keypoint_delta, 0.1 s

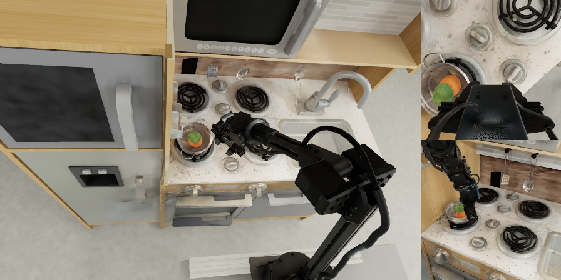R 136 605 331, 7 97 21, 76 9 -64, 31. Camera 767, 14 86 49, 99 -16 0

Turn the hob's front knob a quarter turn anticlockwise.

R516501501510504490491502484
